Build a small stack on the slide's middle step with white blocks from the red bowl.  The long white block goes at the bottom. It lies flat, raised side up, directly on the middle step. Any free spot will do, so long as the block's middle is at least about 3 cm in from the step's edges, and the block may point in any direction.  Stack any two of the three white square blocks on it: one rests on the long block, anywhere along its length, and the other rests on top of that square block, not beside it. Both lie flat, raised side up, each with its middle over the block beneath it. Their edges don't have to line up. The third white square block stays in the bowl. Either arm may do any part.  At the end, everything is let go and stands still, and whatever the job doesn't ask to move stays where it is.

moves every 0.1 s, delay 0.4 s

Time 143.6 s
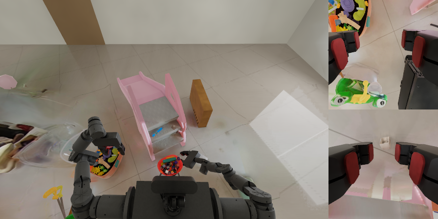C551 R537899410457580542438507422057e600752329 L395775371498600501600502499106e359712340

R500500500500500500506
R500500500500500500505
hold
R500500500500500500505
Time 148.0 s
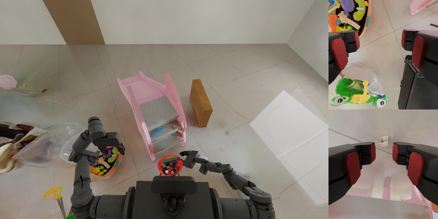C551 R537899409456580542438507422057e600752329 L395775371498600501600502499106e359712340

R500500500500500500505
hold
R500500500500500500507
R500500500500500500507
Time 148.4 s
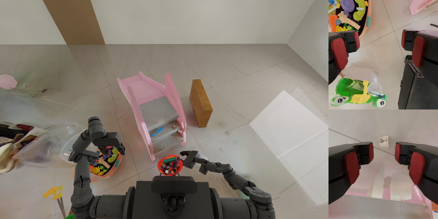C551 R537899409456580542438507422062e600752329 L395775371498600501600502499106e359712340

hold
R500501500500500500505
R500500500500500500505
hold
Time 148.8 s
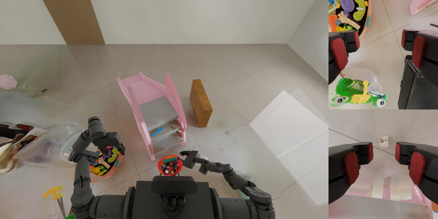C551 R537899409456580542438507422058e600752329 L395775371498600501600502499106e359712340

hold
R500500500500500500507
hold
hold
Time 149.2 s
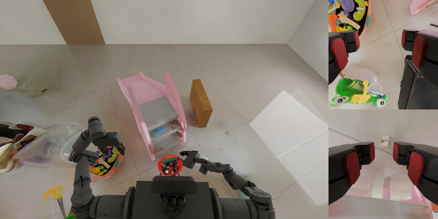C551 R537899409456580542438507422056e600752329 L395775371498600501600502499106e359712340

R500500500500500500508
hold
hold
R500500500500500500507
